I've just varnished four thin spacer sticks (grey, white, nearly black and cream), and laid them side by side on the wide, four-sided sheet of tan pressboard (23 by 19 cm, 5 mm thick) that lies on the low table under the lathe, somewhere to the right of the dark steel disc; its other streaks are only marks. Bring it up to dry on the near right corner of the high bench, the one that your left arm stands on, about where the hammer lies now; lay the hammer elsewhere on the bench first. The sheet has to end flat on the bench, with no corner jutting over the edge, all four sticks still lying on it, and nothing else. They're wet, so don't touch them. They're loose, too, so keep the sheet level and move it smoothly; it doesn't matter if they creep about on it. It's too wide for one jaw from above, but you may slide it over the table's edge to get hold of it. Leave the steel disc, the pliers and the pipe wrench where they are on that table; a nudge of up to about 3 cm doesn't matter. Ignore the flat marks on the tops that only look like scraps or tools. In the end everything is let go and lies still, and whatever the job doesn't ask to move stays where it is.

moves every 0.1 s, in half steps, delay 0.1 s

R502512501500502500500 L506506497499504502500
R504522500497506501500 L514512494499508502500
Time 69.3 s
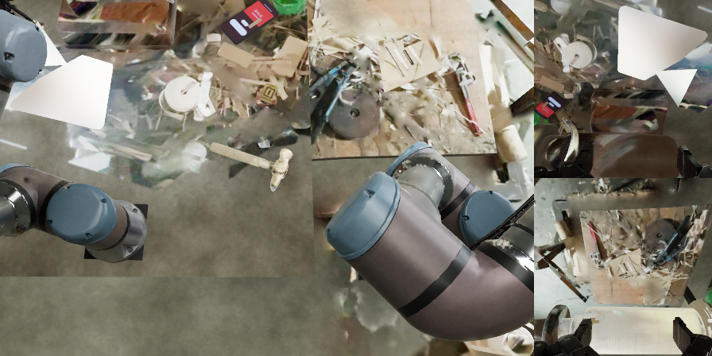C573 R624658387502588548400501501088 L395659393502588548400501501087

R510554503495512502500 L534526484497516505500
R514580503492518502500 L550540474496526507500
R521622507488528505500 L575560461493538510500
R528656508486536506500 L594576451491550513500
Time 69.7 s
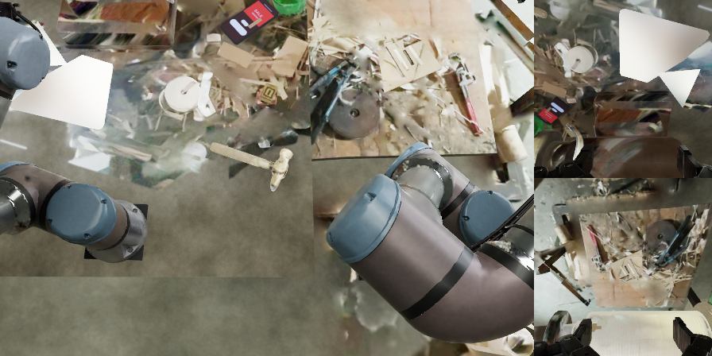C573 R625664388503589546400501505088 L399662391503588547400499507087

R532692508483546507500 L618594441490560515500
R536718508480552508500 L634606431488570518500
R539738507477556508500 L644616425488574518500
R541748508476560510500 L652622420487578520500
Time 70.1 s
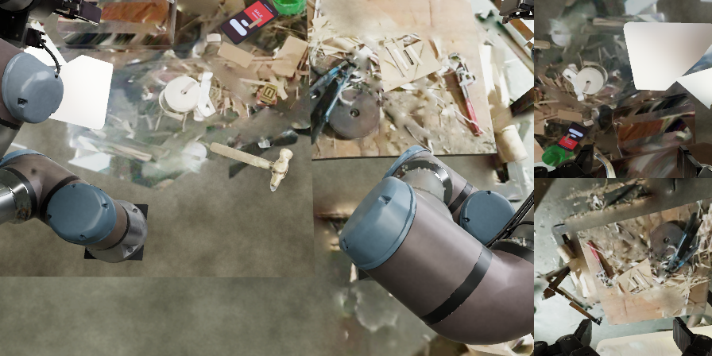C573 R629685389508592539403499523088 L412672385508591542405495530087

R541754508476560510500 L653624418487580520500
R541756508476562510500 L655626417486582522500
R539758507476562510500 L655626417486582522500
R540758506476562510500 L655626417486582522500
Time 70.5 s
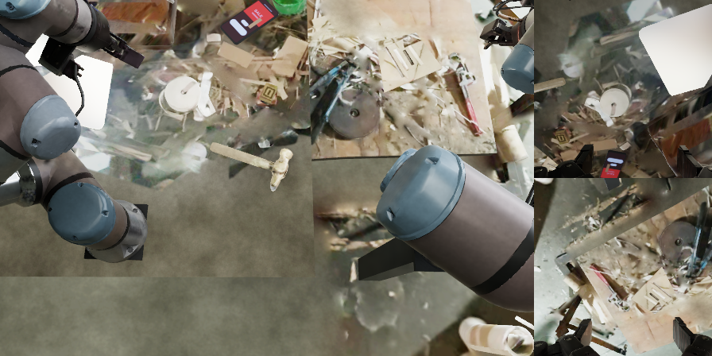C573 R635715390512595527411498546088 L431687376513594533420490560087

R540758506475560509500 L656626416487582520500
R538758505475560509500 L656626416487582520500
R538756505475560509500 L656626416487582520500
R537756506476560507500 L656626416487582520500
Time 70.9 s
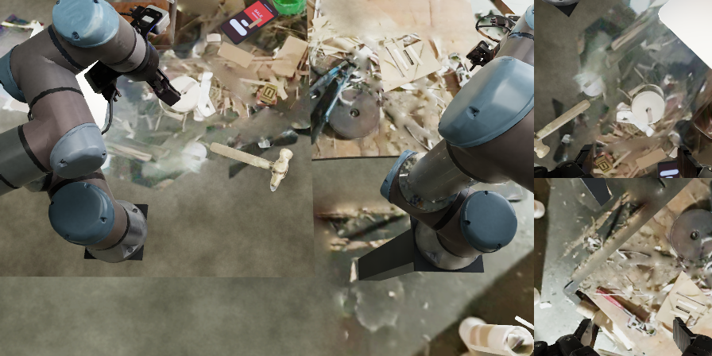C573 R640746392513598514426500567088 L449702366514596523446488583087

R535748519477558508500 L654626415486582522500
R533740531477556508500 L654626415486582522500
R527720555480550508500 L654626415486582522500
R521706575483546507500 L654626415486582522500
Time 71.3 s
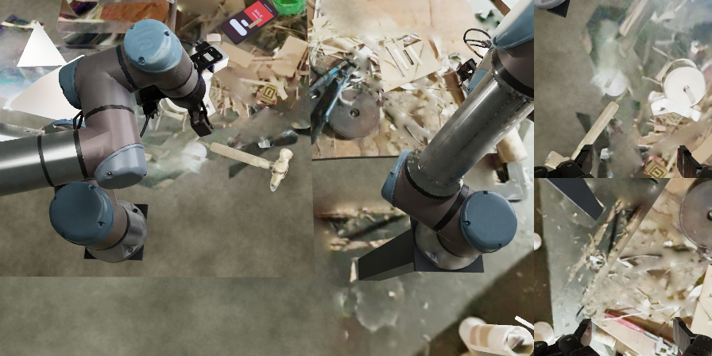C573 R645775394511599501444506583088 L468717356511599513478490597087

R514682605486540506500 L648622418487578520500
R508664629486536504500 L641616423488574518500
R500646652488530505500 L624600433490564515500
R496634668489526503500 L608588442491556513500
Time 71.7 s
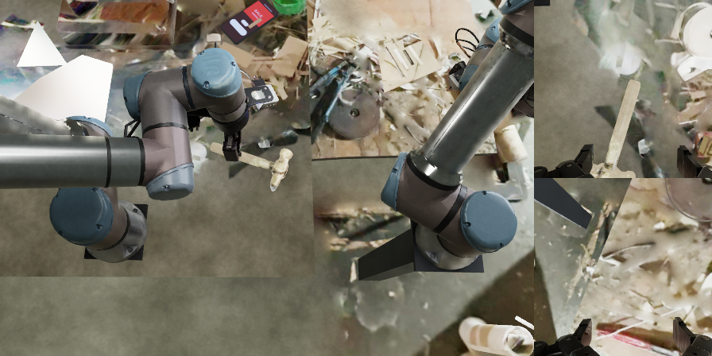C573 R647797406508599493460510591088 L486731347505600505511495599087

R494620669491524504500 L584568454493544510500
R492610668491522504500 L564552466494534508500
R492594647492518502500 L542534477495522504500
R492580630494516503500 L525520486498512504500
